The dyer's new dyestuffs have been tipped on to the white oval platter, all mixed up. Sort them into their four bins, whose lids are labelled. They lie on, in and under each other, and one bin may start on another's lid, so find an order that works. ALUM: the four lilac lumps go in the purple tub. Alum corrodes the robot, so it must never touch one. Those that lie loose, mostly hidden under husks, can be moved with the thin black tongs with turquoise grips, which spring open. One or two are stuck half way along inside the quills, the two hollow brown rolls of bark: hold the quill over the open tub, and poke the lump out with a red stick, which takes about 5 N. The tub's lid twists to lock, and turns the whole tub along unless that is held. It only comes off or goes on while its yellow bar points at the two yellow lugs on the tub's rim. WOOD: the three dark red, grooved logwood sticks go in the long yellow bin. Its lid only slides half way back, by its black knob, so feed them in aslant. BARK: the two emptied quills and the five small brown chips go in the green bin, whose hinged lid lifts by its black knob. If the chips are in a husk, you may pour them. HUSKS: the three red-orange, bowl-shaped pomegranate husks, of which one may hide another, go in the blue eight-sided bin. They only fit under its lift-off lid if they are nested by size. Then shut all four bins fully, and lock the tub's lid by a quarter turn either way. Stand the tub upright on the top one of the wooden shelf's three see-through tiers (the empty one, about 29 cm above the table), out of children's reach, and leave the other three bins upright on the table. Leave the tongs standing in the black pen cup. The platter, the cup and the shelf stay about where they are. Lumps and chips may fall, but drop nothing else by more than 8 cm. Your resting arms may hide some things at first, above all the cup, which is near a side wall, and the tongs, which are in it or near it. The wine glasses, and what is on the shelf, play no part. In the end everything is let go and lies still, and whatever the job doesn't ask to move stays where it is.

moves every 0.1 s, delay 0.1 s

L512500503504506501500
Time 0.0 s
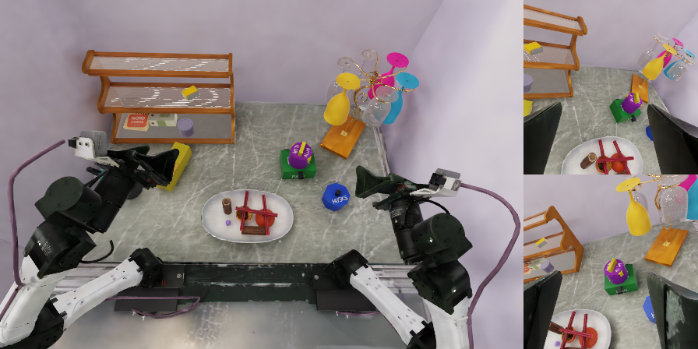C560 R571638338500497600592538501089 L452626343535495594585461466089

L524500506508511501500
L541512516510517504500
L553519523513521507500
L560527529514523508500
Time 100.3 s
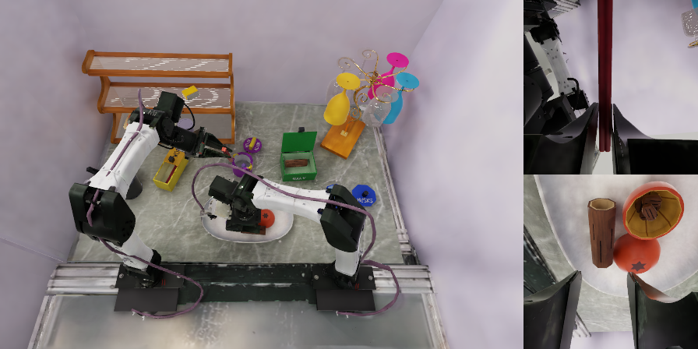C560 R508726328495600506508494599046 L487673367586550496525463590011

R498501497
R499501498
hold
hold
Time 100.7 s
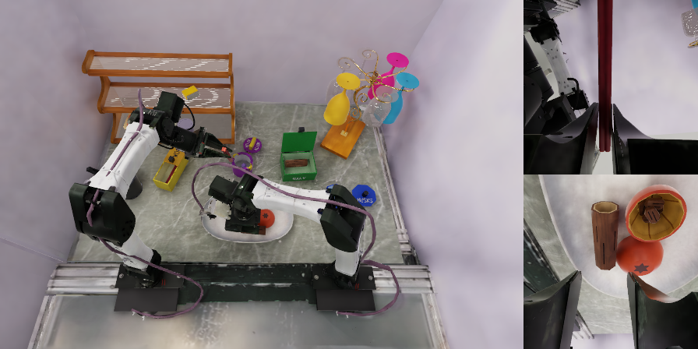C560 R507726327494600505510495599046 L487673367586550496525463590011

hold
hold
R498511502501501501500
R494521504502502503500
R495533504501503502500
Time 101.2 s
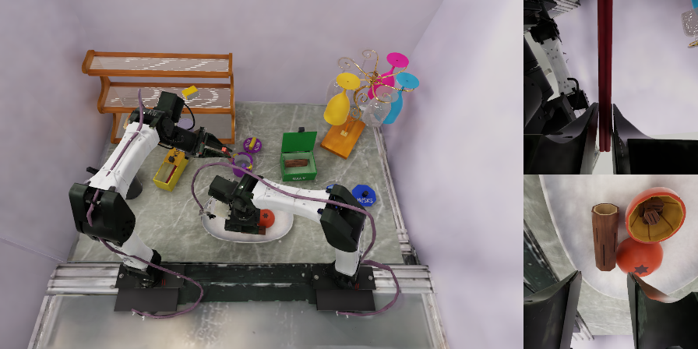C560 R506727327493600506510495599046 L487673367586550496525463590011

R498541503501503500500
R501537502500502498500
R502530501
R502519501500500499500
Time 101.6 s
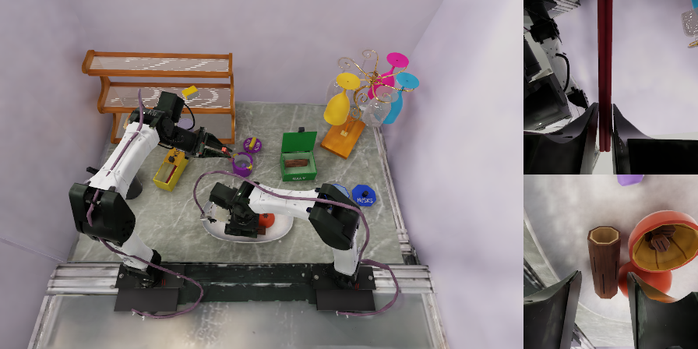C560 R506737327494600505511496599046 L487673367586550496525463590011

R503513500
R503505501
R503500500
R503500500
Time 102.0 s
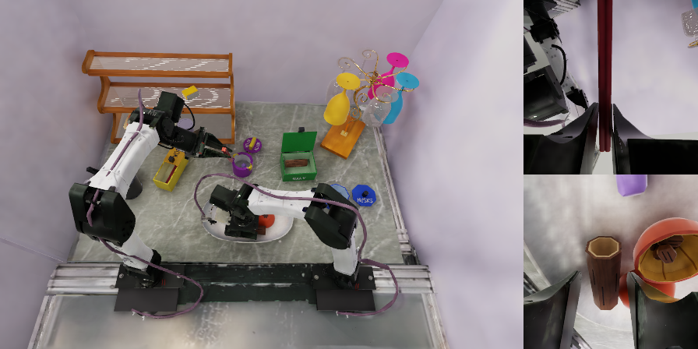C560 R506740327493600505512495599046 L487673367586550496525463590011

R503500501
R503500501
R503500501
R503500500
R503500500
R503500501
R503500501
R503500500
R503500500
R503500500
R503500500
R503500500
R502500501500499499460 L486500507500495500490
R502500501500499500460 L471500515499490500490
R501500501500499500466 L456499524500484500490
R500500500501499500473 L447496530501481499490
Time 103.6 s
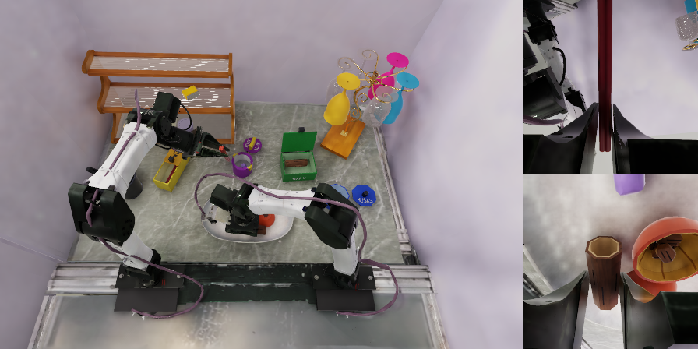C560 R506740327494600505512496599028 L482674370586551500520465591011

R501500499500499499473 L451495529502483499490
R502500499500499499473 L457493527503485500490
R503491498 L474492518503491500490
R504483497499498499490 L487492511503496500490
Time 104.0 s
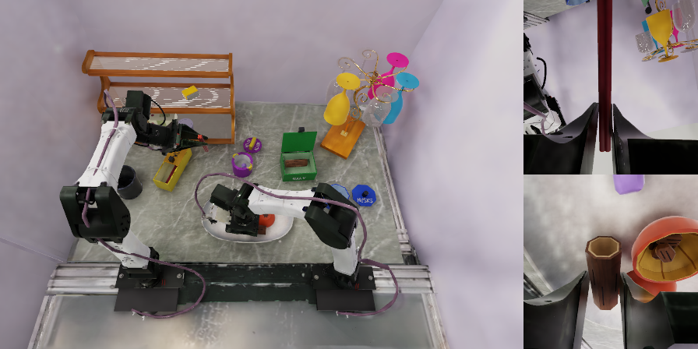C560 R506740327494600505512496599028 L465675380584551517501466594011

R495467501499492506490 L498493504503500500490
R485451505500486514490 L503493500503501500490
R463430519506475538490 L503493500503501500490
R447416530512467557490 L502493500503501500490
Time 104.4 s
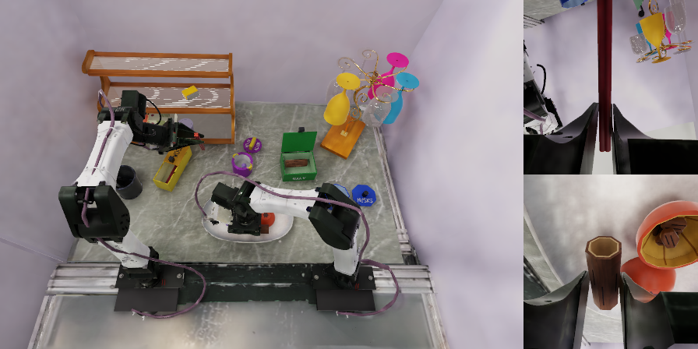C560 R508735327492600503505497600028 L465675380584551518501466594011

R443409535517460571490 L501493501
R442408536521456576490 L501493501
R446419534523454575490 L501493501
R451425532526453574490 L501493501
